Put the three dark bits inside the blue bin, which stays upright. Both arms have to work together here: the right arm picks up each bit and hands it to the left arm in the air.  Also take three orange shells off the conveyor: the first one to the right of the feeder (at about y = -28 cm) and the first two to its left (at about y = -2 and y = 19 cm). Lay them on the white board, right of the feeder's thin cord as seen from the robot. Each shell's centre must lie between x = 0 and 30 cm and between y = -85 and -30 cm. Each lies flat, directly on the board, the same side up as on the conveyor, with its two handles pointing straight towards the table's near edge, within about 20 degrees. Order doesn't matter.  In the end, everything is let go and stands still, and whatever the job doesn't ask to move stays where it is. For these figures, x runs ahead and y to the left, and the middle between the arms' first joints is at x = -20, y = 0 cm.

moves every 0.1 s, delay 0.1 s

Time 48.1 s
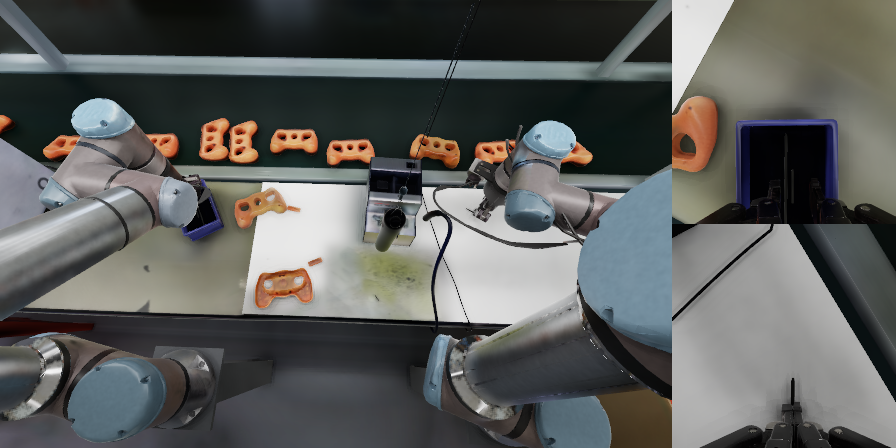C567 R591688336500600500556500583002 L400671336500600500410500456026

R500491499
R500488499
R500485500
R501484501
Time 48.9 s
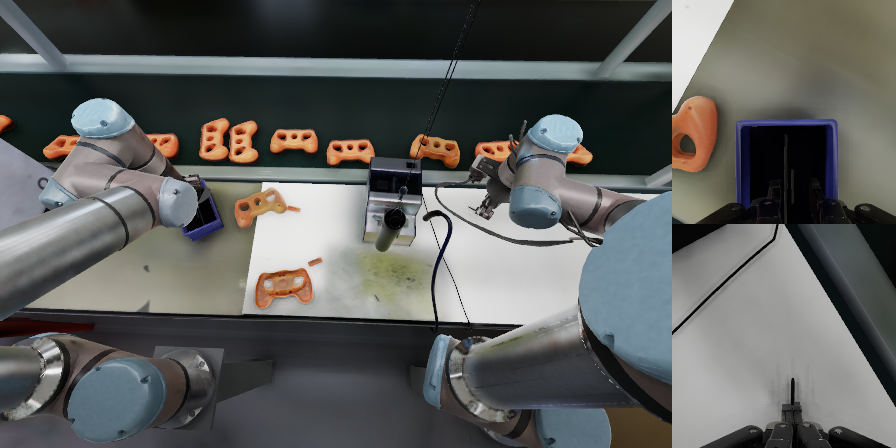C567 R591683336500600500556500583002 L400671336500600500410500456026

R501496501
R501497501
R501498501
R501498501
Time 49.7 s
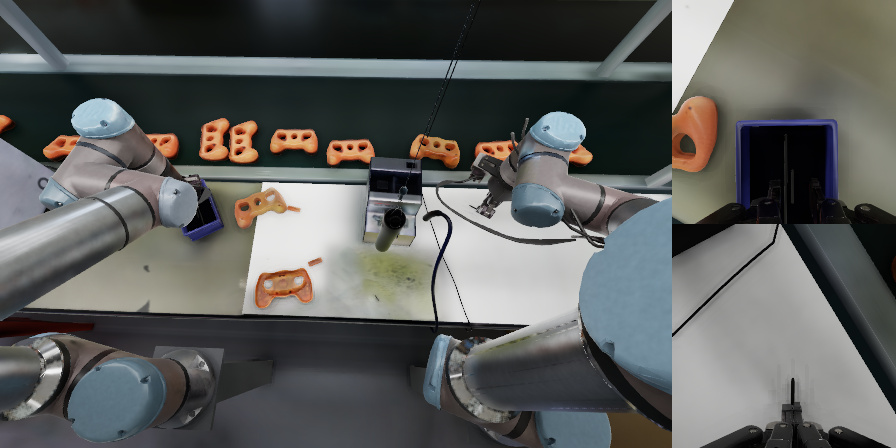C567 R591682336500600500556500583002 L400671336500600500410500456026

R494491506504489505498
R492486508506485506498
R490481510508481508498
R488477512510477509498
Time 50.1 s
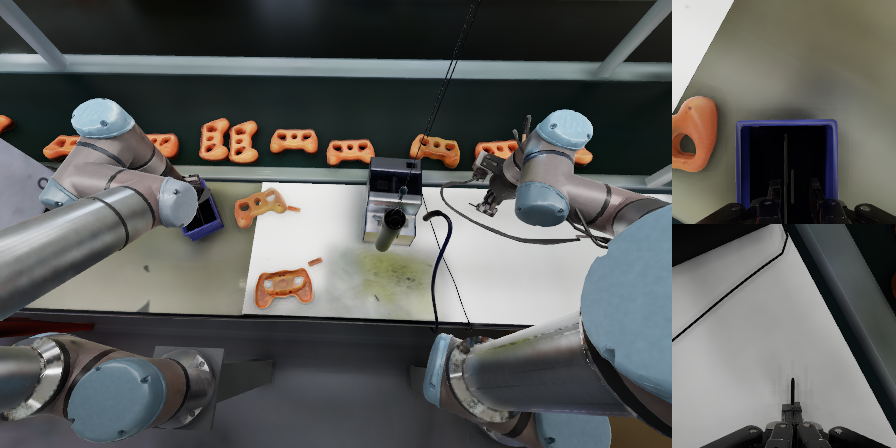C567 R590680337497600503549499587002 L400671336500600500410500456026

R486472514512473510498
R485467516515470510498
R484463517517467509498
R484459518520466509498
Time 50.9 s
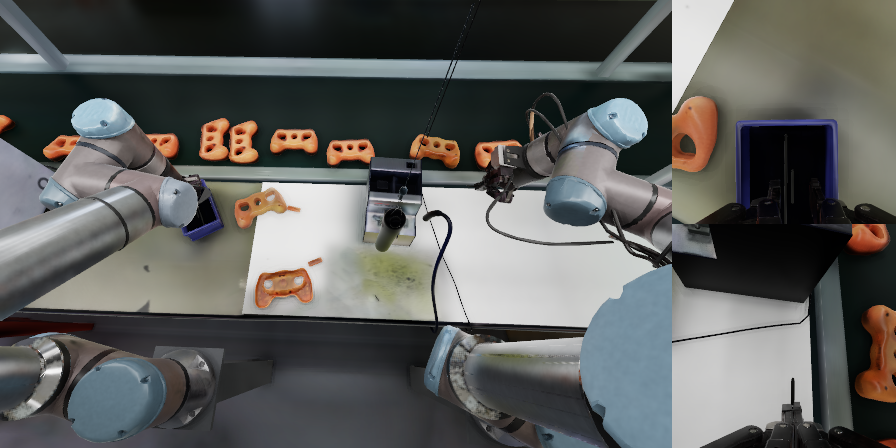C567 R583663345476594522502478597002 L400671336500600500410500456026

R485447516528466502498
R486448515528467501498
R487449514528469499498
R489451512527472498498
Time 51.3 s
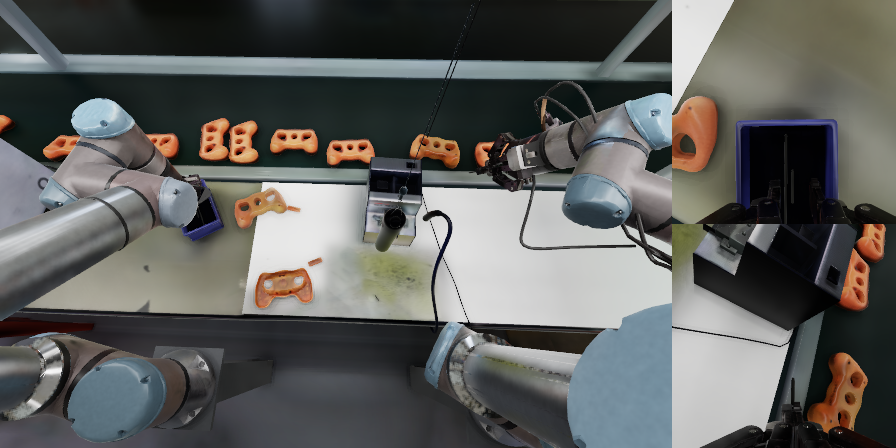C567 R579649350464586536473454584002 L400671336500600500410500456026

R490454510526475498498
R491459508523478497498
R493465507520482497498
R494471505516486497498
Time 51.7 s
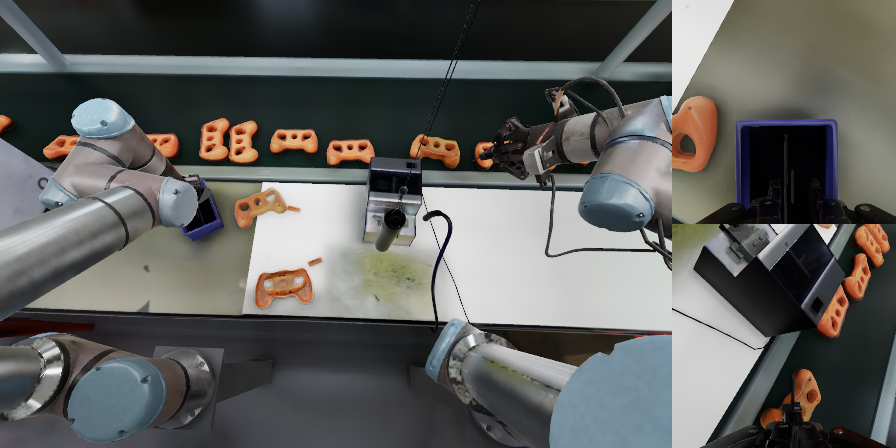C567 R577639352458579544457440568002 L400671336500600500410500456026

R496479504512490498498
R497487502508494499498
R498493501504496500498
R499497501
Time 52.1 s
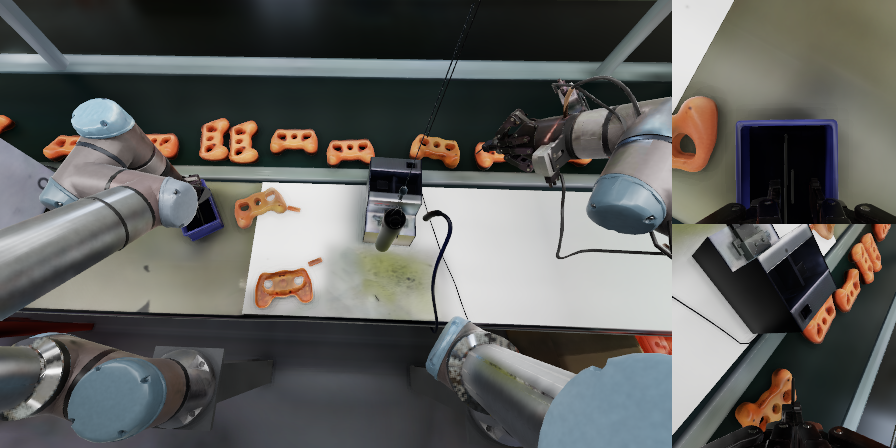C567 R576633353455575549450434556002 L400671336500600500410500456026

hold
hold
hold
hold
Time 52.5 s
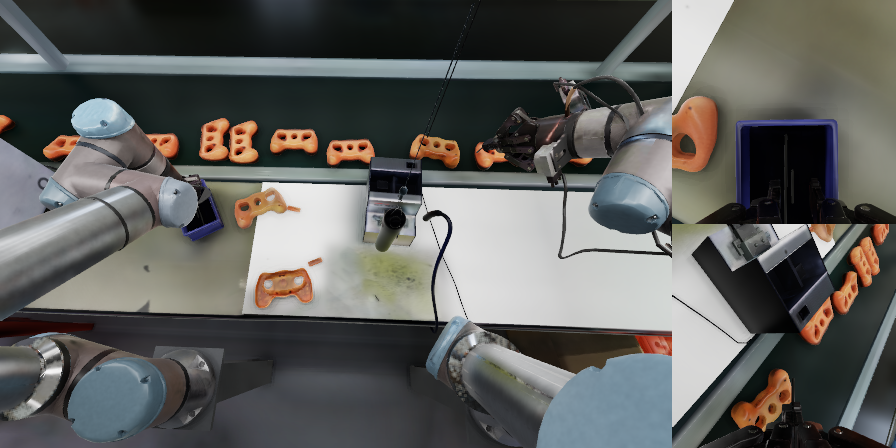C567 R576632353454574549449433555002 L400671336500600500410500456026

L504499503500501499500
L515495511499504498500
L533490523499508495500
L556485537498514491500
L582478550497519488500
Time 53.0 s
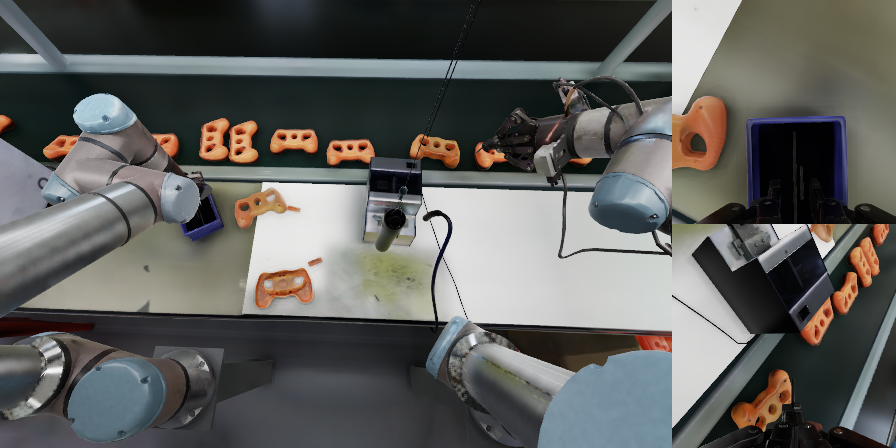C567 R576633353454574549450433555002 L403670338502600500409502459026

L607472560496524484500
L590477548497520487500
L608472551496524485500
L627468550496527483500
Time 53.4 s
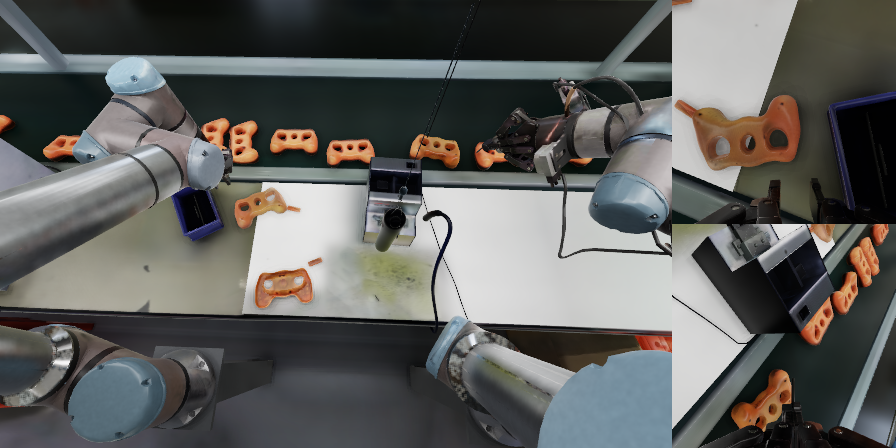C567 R576633353454574549450433555002 L425664351513599496404511475026

L605474539497522486500
L627469539496526483500
L595478527497519487500
L620472526496524484500
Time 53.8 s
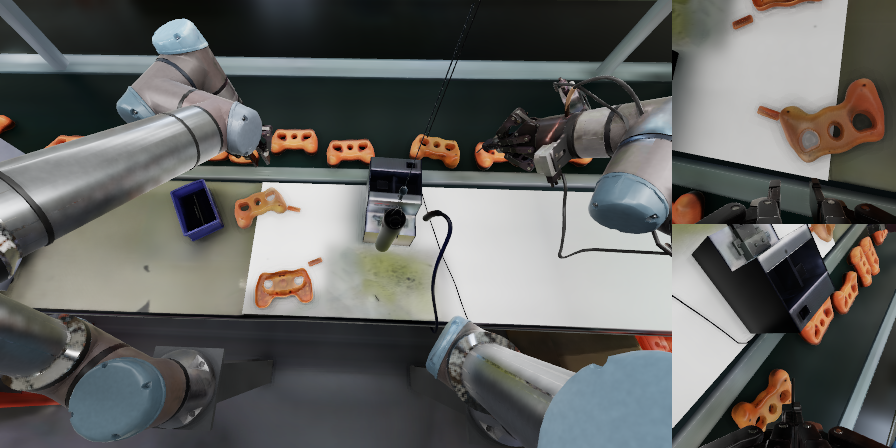C567 R576633353454574549450433555002 L452657362524597490403523494026

L644467522496529480500
L621473516496524484500
L641468510496528481500
L604477504497520486500
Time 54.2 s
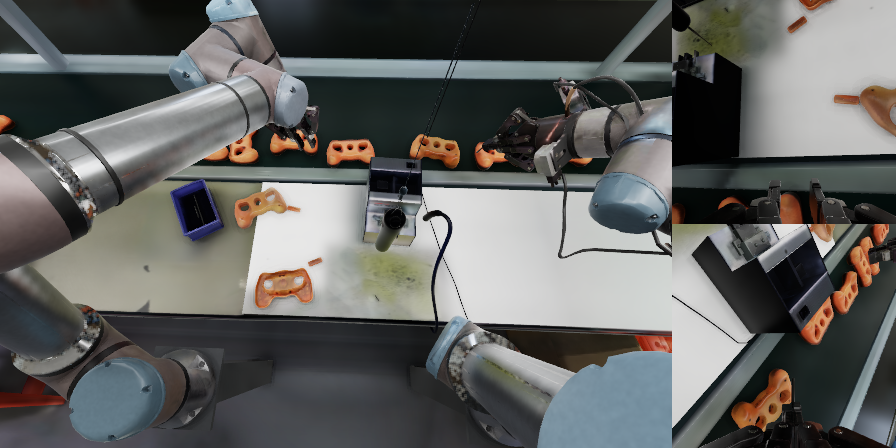C567 R576633353454574549450433555002 L482650368534592481408537513026

L623473497496524483500
L639470488495526480500
L614475488496522484500
L625473479495524482500
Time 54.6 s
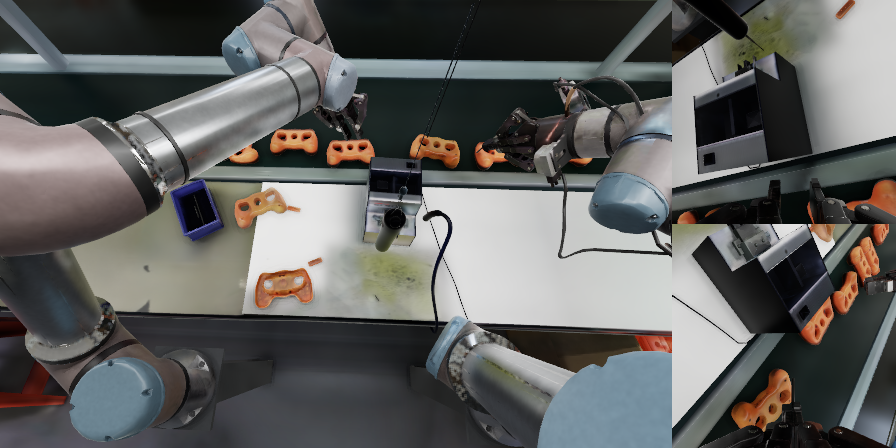C567 R576633353454574549450433555002 L511643368542586471418550529026

L627472471495525481500
L600478475496519485500
L602478469496520484500
L597479465496519484500
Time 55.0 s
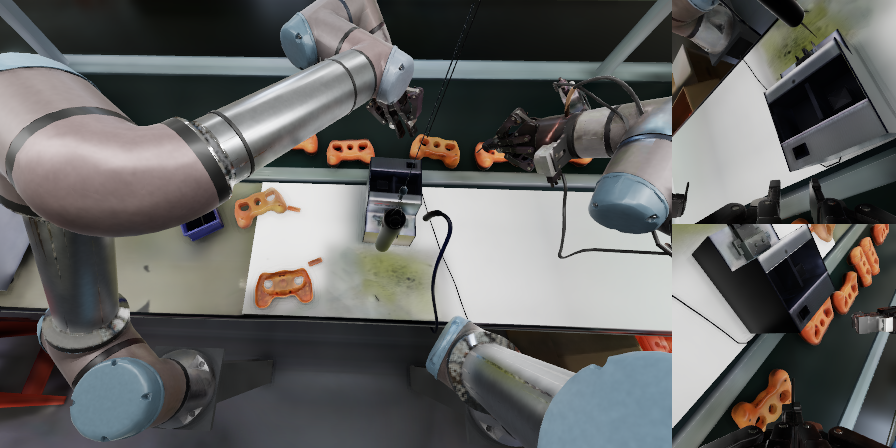C567 R576633353454574549450433555002 L540636362548578459433562541026

L593480462496518485500
L581482464496516487500
L562487470496513490500
L540492479497508493500
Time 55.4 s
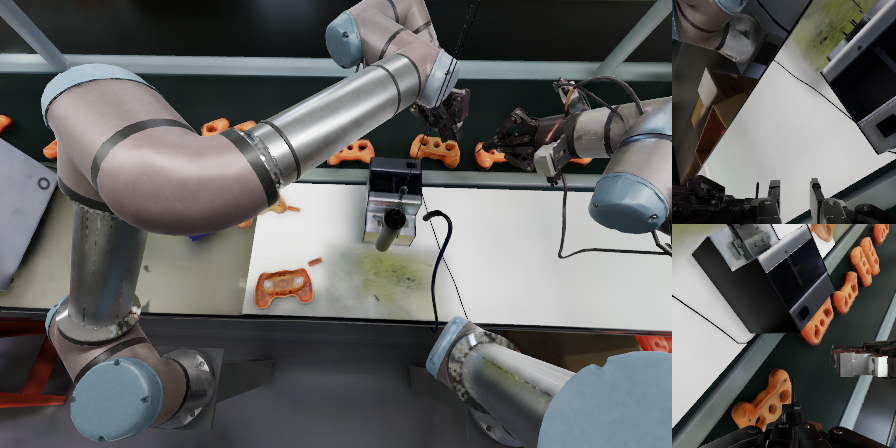C567 R576633353454574549450433555002 L562631354550570450448571548026

L523496487498505496500
L512499493499503498500
L506501497
L503502498
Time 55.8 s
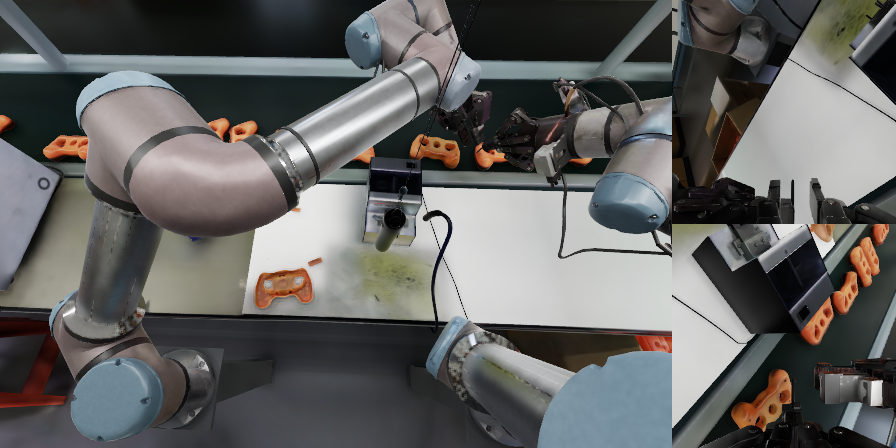C567 R576633353454574549450433555002 L569629350551567446454574549026

L502502499
L501502499
L500502500
hold
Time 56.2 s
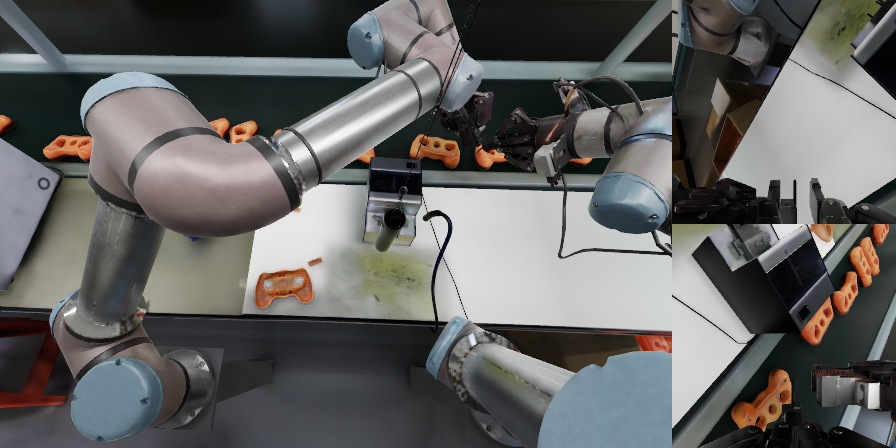C567 R576633353454574549450433555002 L570629350550567445455574549026

hold
L502503498
L504505496
L506507494
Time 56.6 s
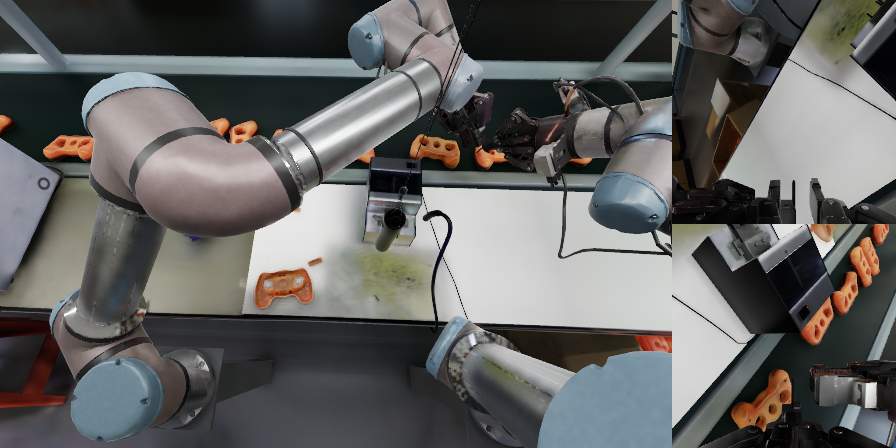C567 R576633353454574549450433555002 L570629350550567445455574549026

L507509492
L506508493
L506508493
L506507494
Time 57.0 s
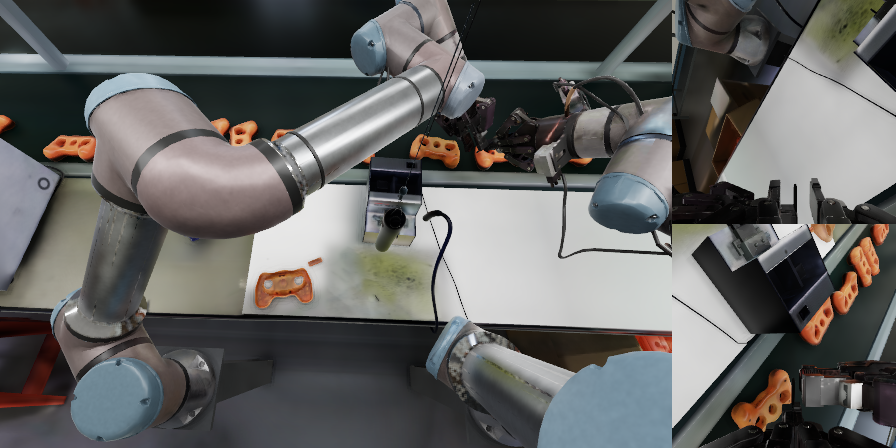C567 R576633353454574549450433555002 L571631348550567445455574549026

L506507494
L504506496
L503504497
L502503498500499500474
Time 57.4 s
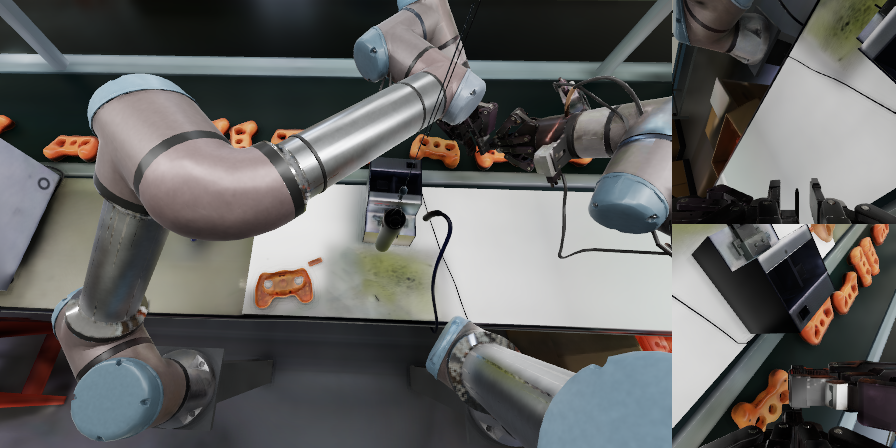C567 R576633353454574549450433555002 L573633347550567445455574549026

L501502498500499500474
L501502499500500500474
hold
L500500499500500500487
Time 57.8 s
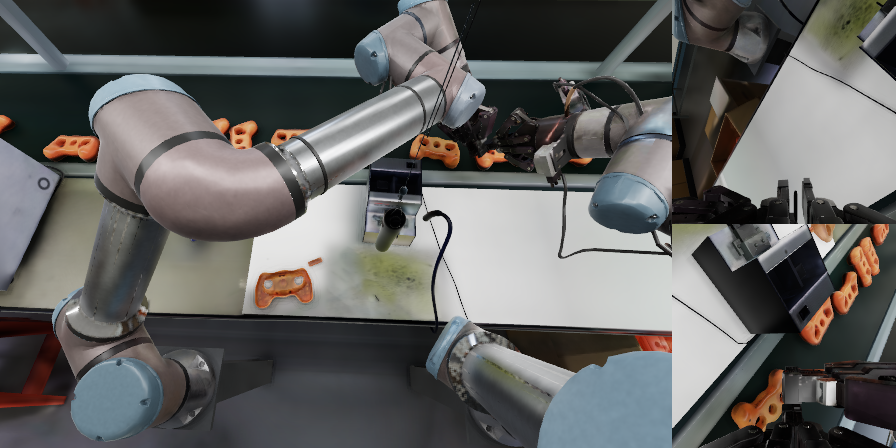C567 R576633353454574549450433555002 L573634347550567445454574549008

hold
R500500500500500500515
R500499499500500500515
R500499499500500500514
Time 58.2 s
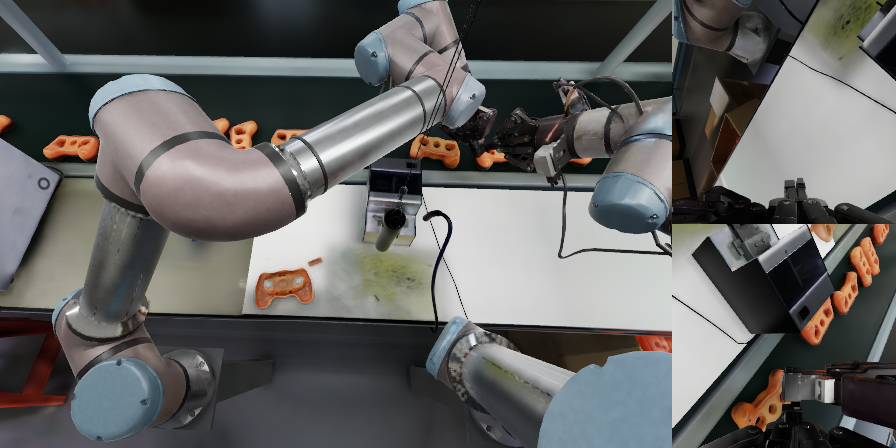C567 R576633353454574549450433555002 L573634347550567445455574549003

R500499499500500500515
R501497498501500500530
R502496498501500500528
R503496498500500500528
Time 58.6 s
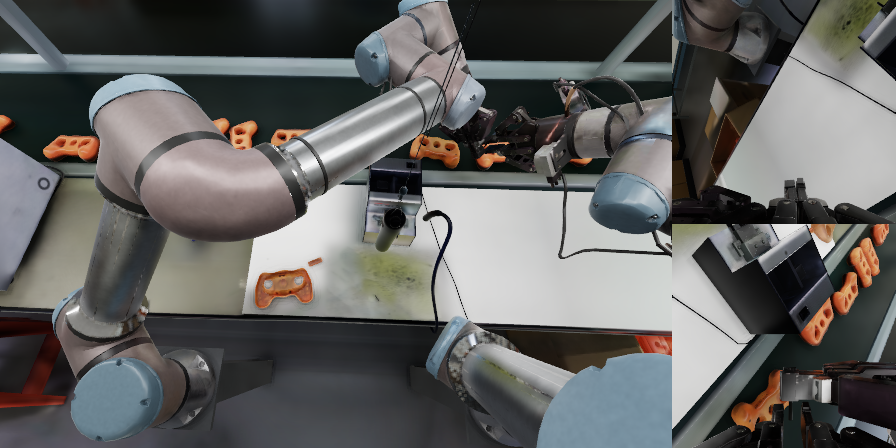C567 R576632353454574549450433554016 L573634346550567445454574549003

R503496497500500500528
R503496497500500500513
R504495498
R503496498
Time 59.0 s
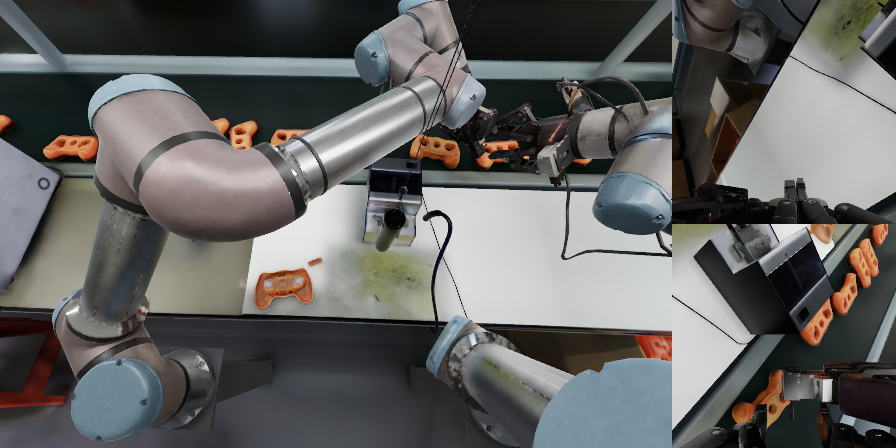C567 R577632352454574549450433555044 L573634346550567445454574549003

R505493497 L498497503
R506491495 L496494505
R506492495 L496494505
R504494497 L496495504
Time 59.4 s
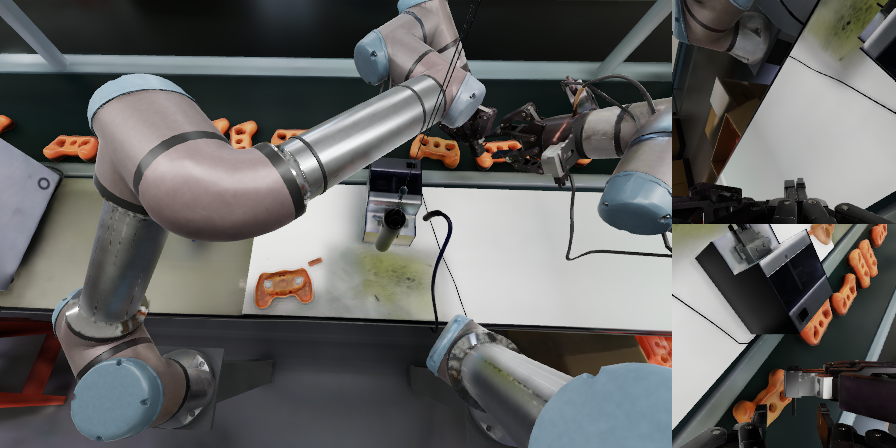C567 R578630351454574549450433554044 L573633347550567445454574549003

R503496498 L498497503
R502498499 L499498502
R501499500
hold
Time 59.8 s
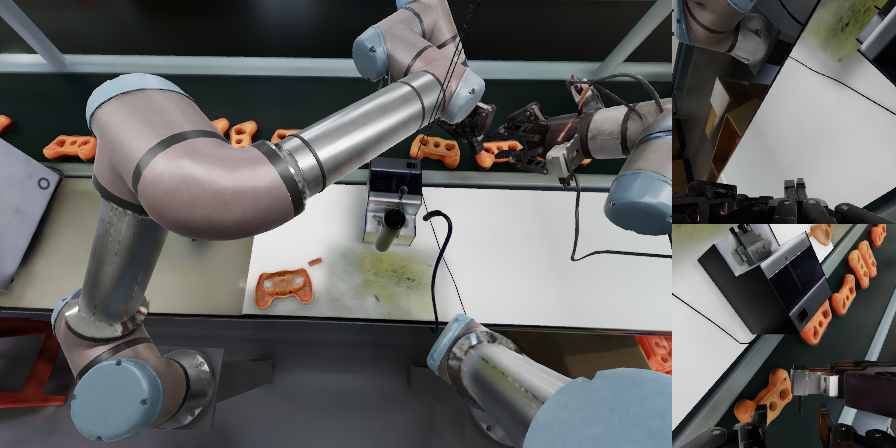C567 R578629350454574549450433554044 L572632348550567445454574549003

hold
L496502502500499501497
L485505508501497503497
L467509516502493506498
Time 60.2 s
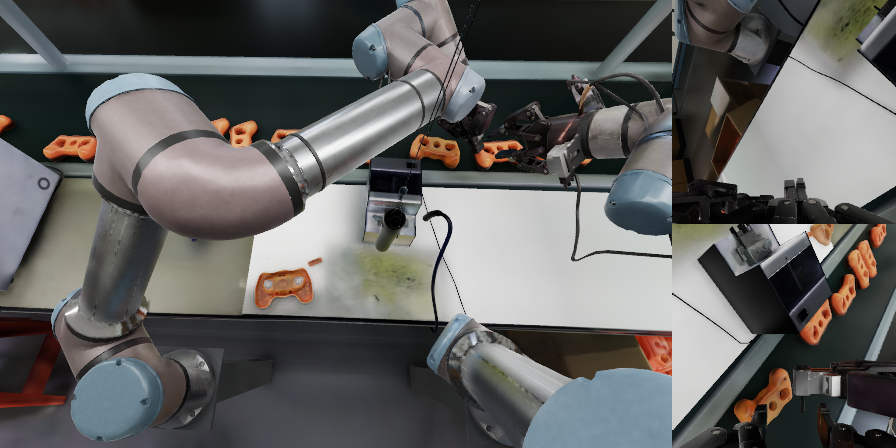C567 R578629350454574549450433554044 L572632348550567445454574549003

L444514526503489510497
L420519535504484514498
L395525541504479518497
L371530543505474521497
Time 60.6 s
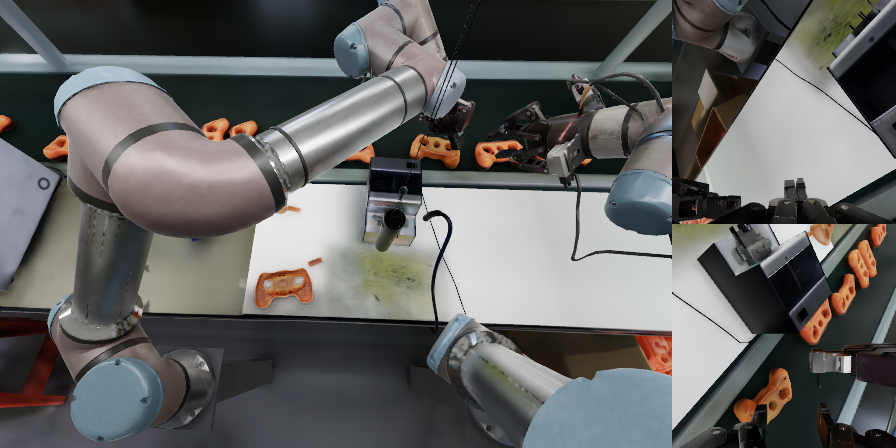C567 R578629350454574549449433554044 L560635354549572451445569546003

L394524533504479517498
L378527529504476519498
L361531523505473520497
L387525516504478517497
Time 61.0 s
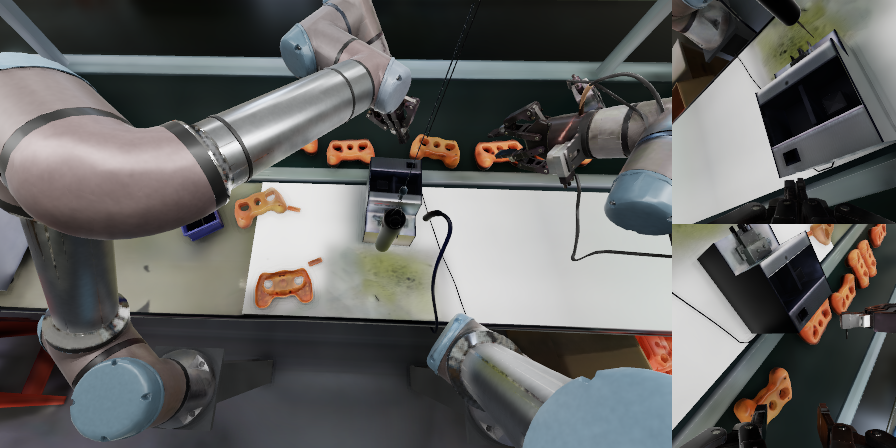C567 R578629350454574549450433554044 L532641363546581463427558536003

L366530511504474519497
L400523505503480514497
L377528499504476517498
L355533490504472520497
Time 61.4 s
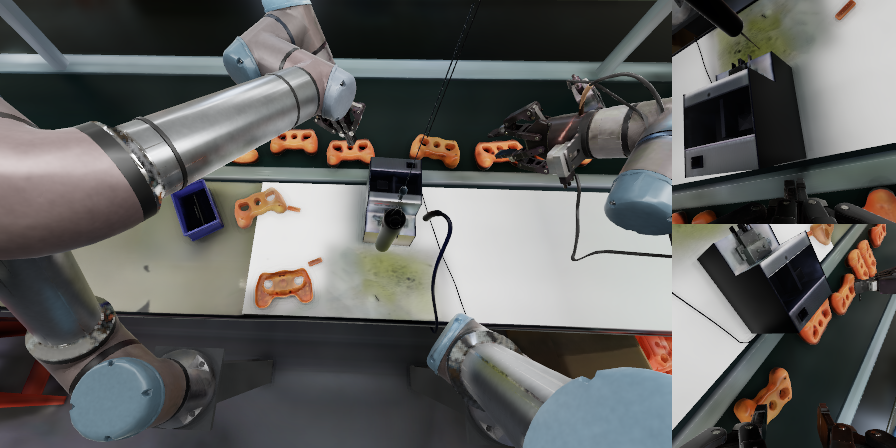C567 R578629350454574549450433554044 L500649367538589476412543520003

L380527489503476517497
L362531479504473519497
L399523482503480514497
L382527472503476516497
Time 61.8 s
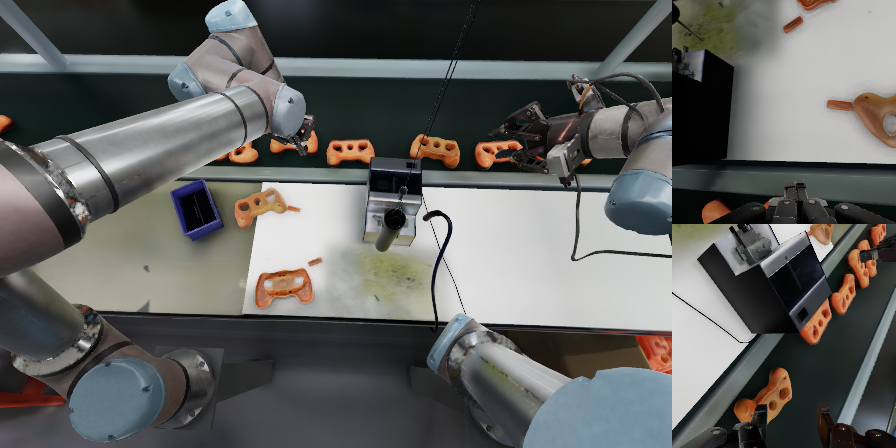C567 R578629350454574549450433554044 L472655365530594485405530504003

L371531461504473518497
L394526466503478514497
L386528456503476516497
L387528450503476516497
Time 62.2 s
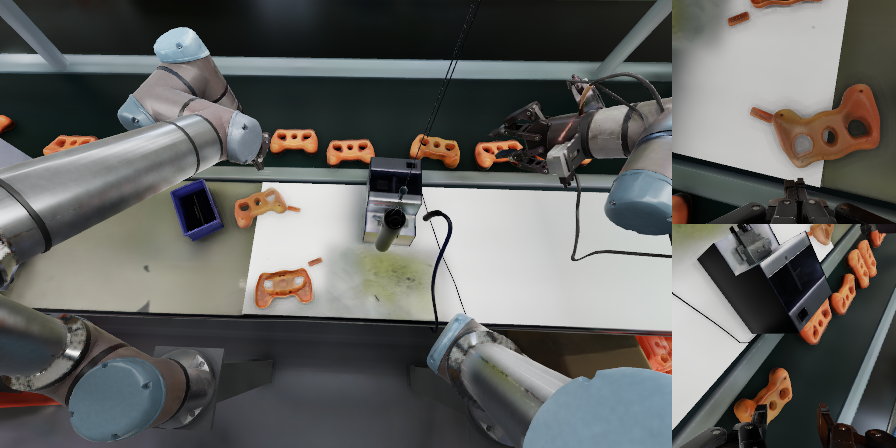C567 R578629350454574549450433554044 L441662357518598493403516483003

L387529444504475516497
L395528443504476515497
L411524448503479513497
L435518459502484510497
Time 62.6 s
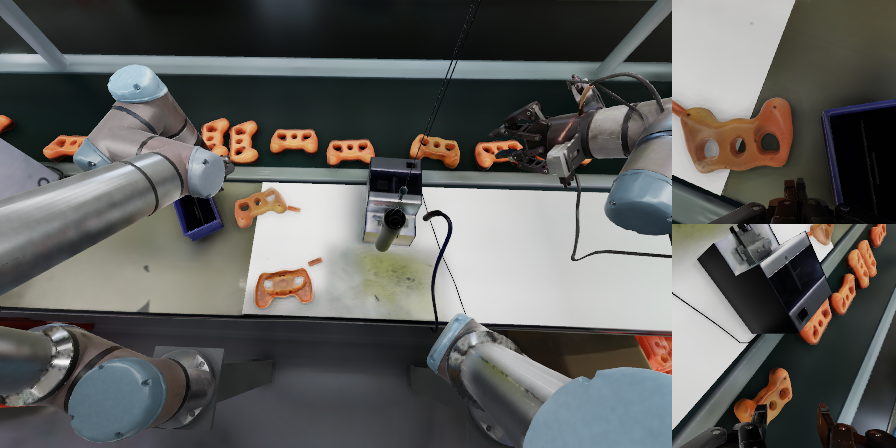C567 R578629350454574549450433554044 L417668346507600498406506467003

L458512472501490507497
L476507483501494504498
L488504491501497502497
L494502496
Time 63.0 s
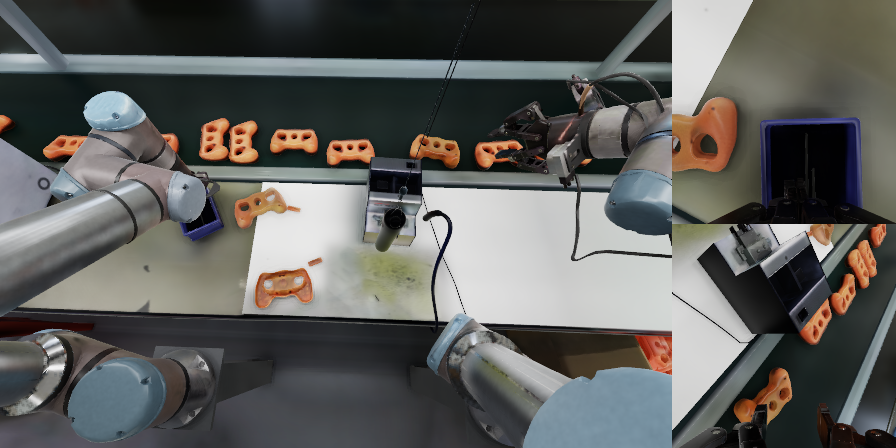C567 R578629350454574549450433554044 L405671338500600500410500457003

L497501498
L499501499
hold
hold
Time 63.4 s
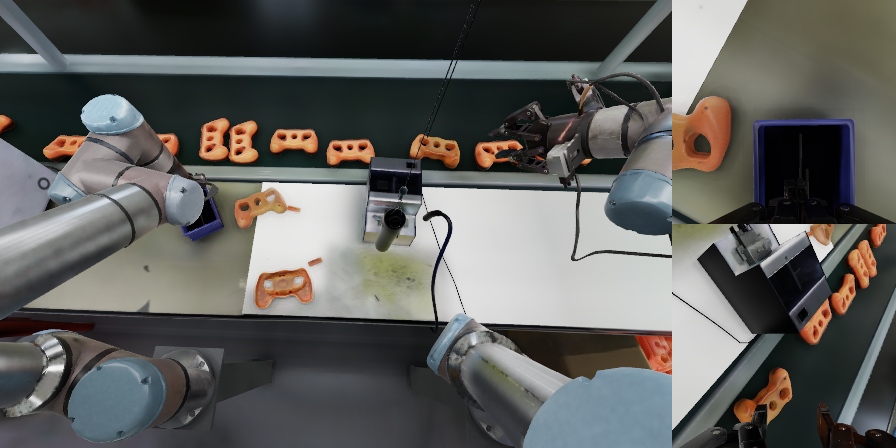C567 R578629350454574549450433554044 L404671337500600500410500456003

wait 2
R500500501499501500500
R498501503497501500500
R496503508494502500500
R492506514491503501500
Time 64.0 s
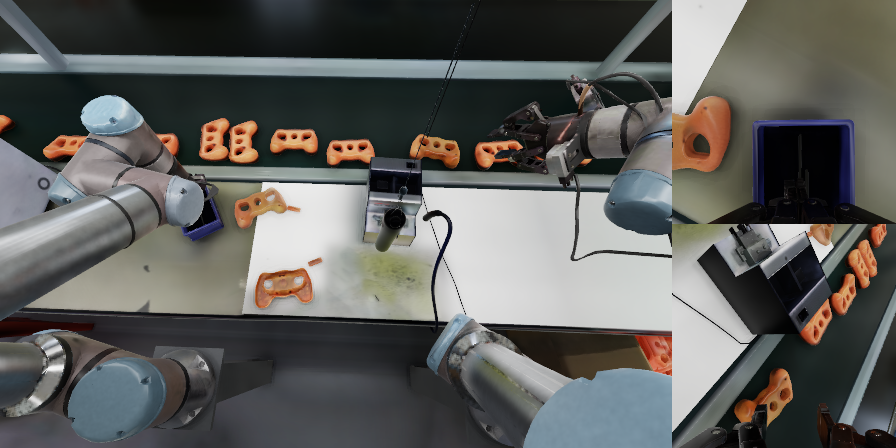C567 R578629351454575548450433555044 L404671337500600500410500456003

R488509520487505501500
R483513525483506501500
R478517531480508500500
R472522537478510499500
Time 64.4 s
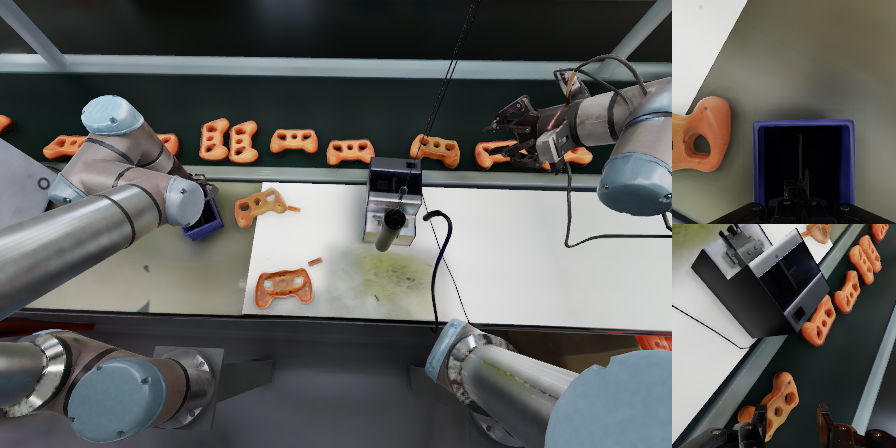C567 R575631355455579542452439563044 L404671337500600500410500456003

R465526542477512497500
R458531546476514495500
R451535549476515493500
R443539551477516492500
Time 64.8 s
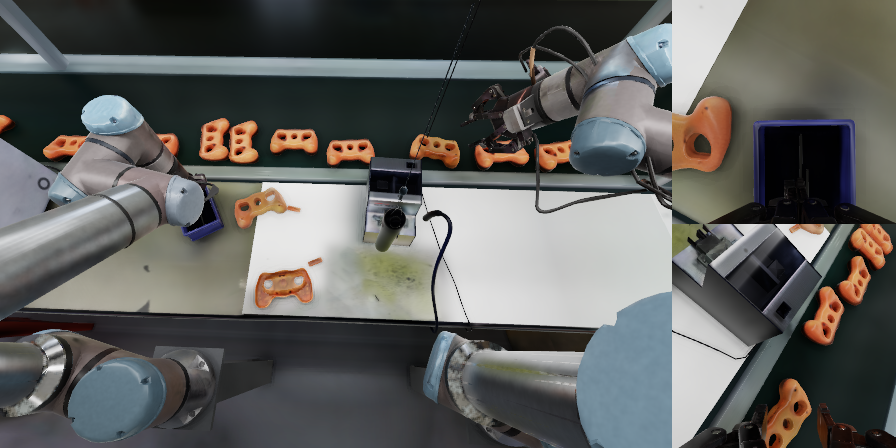C567 R568637364460587530458454578044 L404671337500600500410500456003

R436543552478517490500
R429546551481518488500
R422549548483519487500
R417551545486519486500
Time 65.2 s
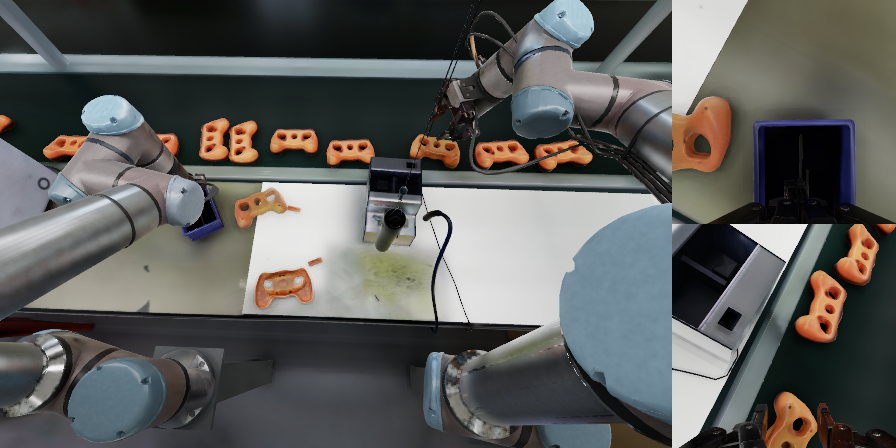C567 R551648378472595516469475592044 L404671337500600500410500456003

R414552540489519486500
R413551534492519486500
R415550528494518486500
R419547523496516487500
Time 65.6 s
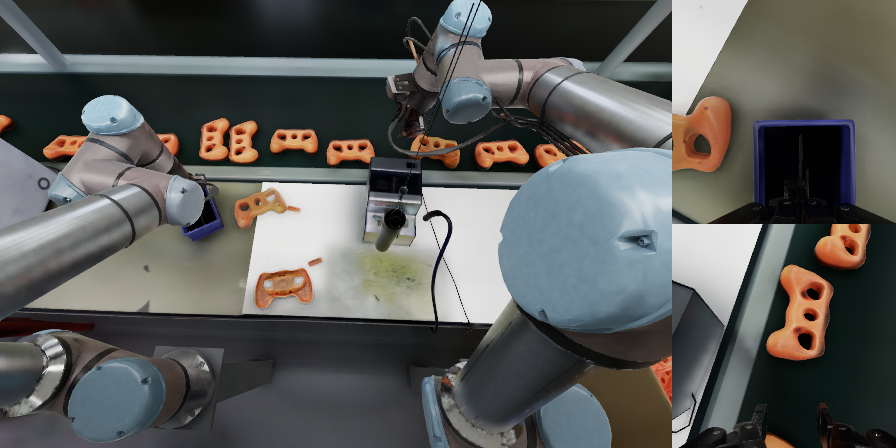C567 R534659386484598511480486597044 L404671337500600500410500456003

R426542517498514488500
R435537513499512490500
R447530509500510492500
R461522506501507495500
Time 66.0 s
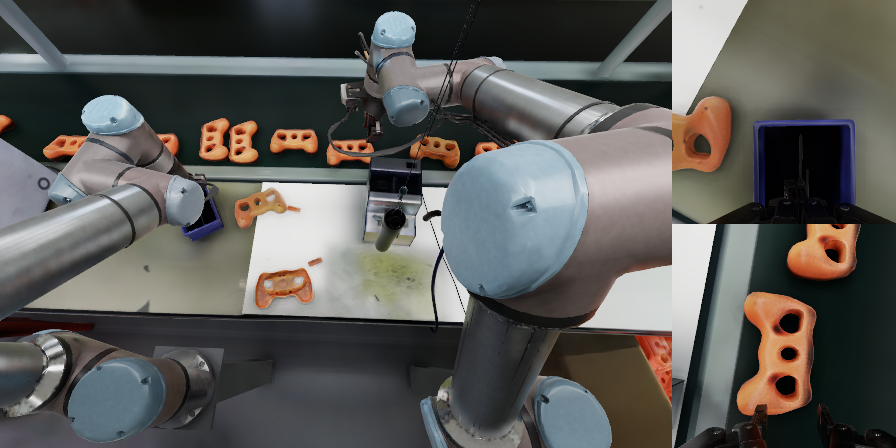C567 R516669391495599510491490599044 L404671337500600500410500456003

R475515503501504497500
R485509502501502498500
R492505501
R496503501
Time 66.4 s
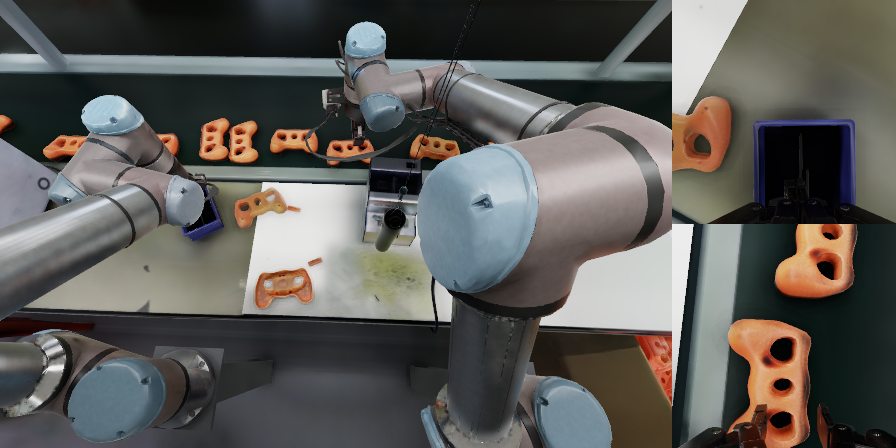C567 R508673392499599510495490599044 L404671337500600500410500456003

R498501501
hold
hold
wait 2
R498502498500501500540
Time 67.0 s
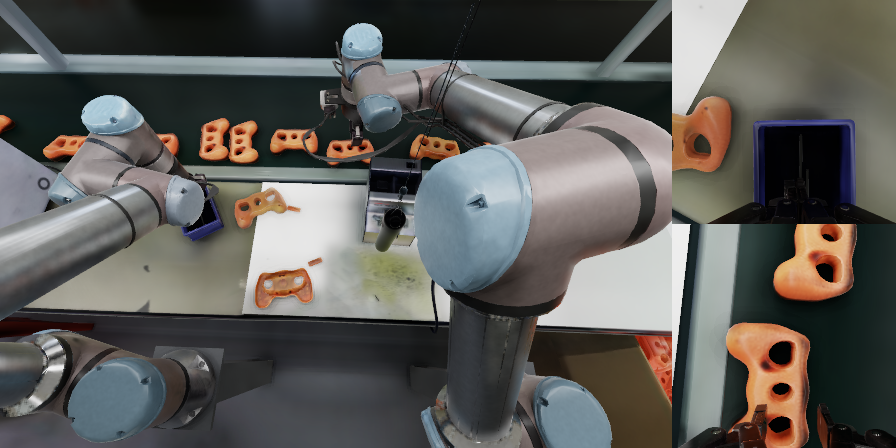C567 R507674392500599511495489599044 L404671337500600500410500456003

R495503496500501500540
R493504494500502500540
R491506493499502500540
R491508493499501500529
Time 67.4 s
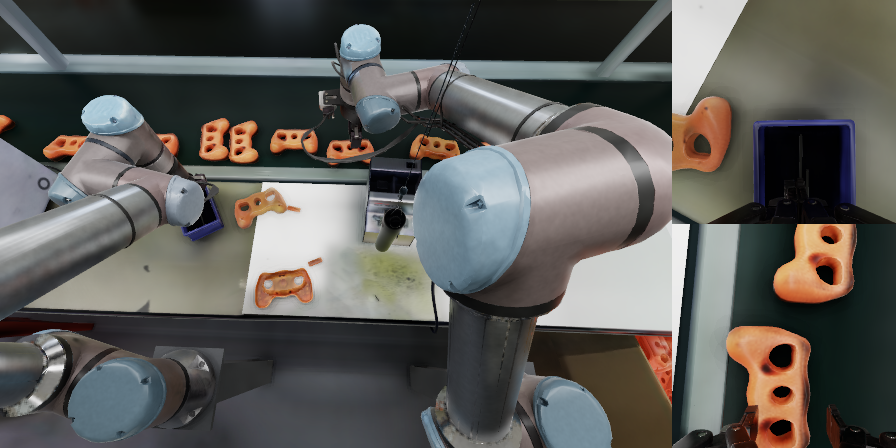C567 R506674392500599511496489599074 L404671337500600500410500456003

R492510494499501500514
R494513495
R497516497
R498518498 L500504500
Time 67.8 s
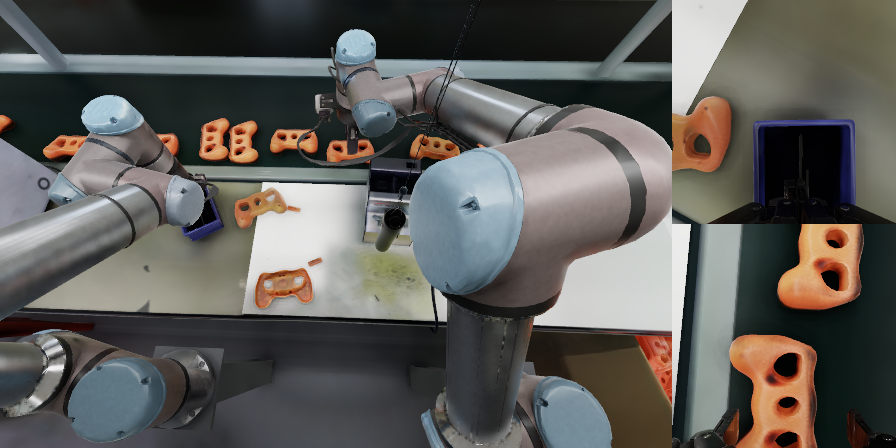C567 R504676390500599510497490599087 L404671337500600500410500456003

R499520498 L500508500
R500520498 L500512500
R500521499 L500515500
R500521499 L500516500
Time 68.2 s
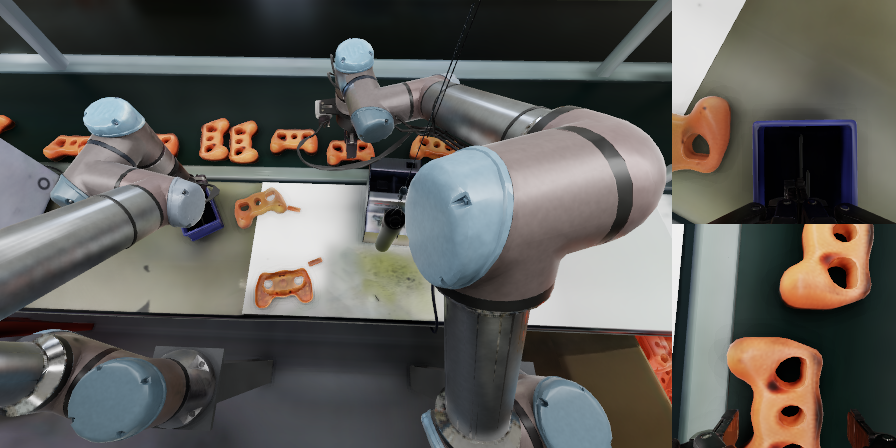C567 R504681390500599510497490599087 L404673337500600500410500456003

R500521499 L500517500
R500517499 L500517500
R501513499 L500517500
R501508499500500500460 L500517500
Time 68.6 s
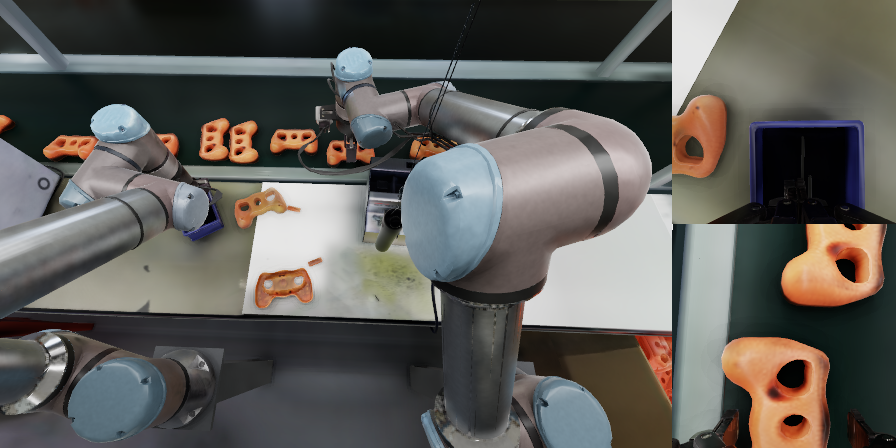C567 R504685390500599510497490599087 L404677337500600500410500456003

R501505499500500500460 L500517500
R501502499500500500460 L500514500
L500510499
R501500499500500500460 L500506499499500500524
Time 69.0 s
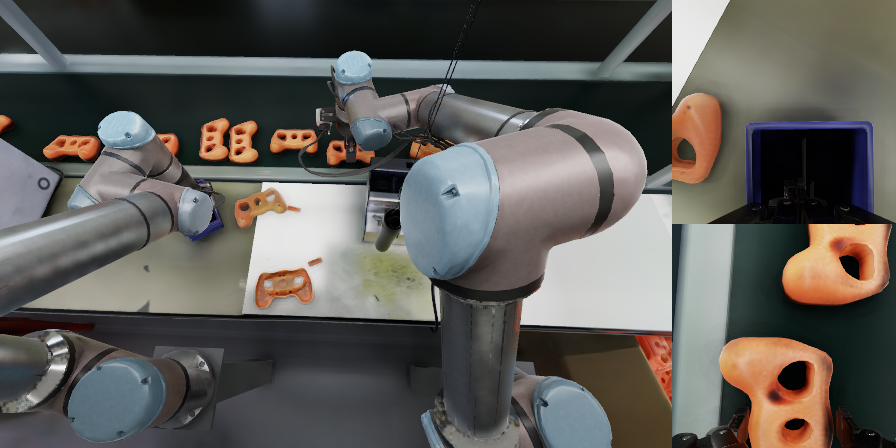C567 R504687390500599510497490599069 L404680337500600500410500456003

R501500499500500500460 L500503499499500500524
R501495499500500500460 L500501500499500500524
R501490499500500500460 L500500500500500500524
R500486499 L500494501500500500512
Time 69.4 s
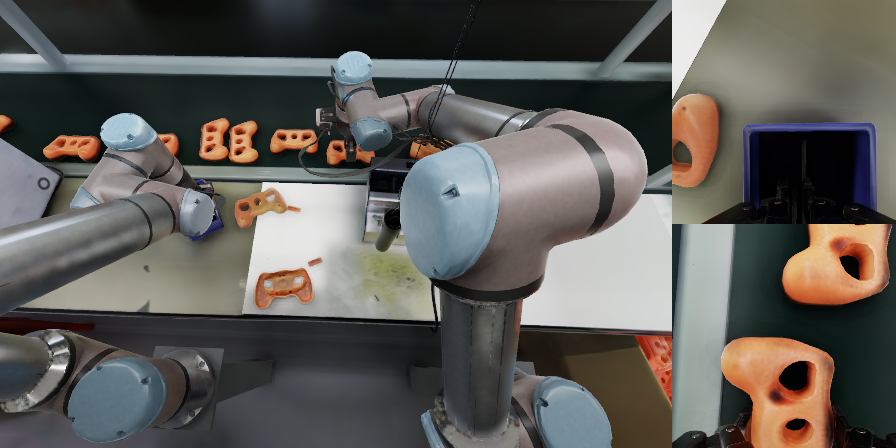C567 R504687390500599510497490599065 L404681337500600500410500456020

R500482500 L500489501
R500479501 L500485501
R500478501 L500481501
R500478501 L500480500
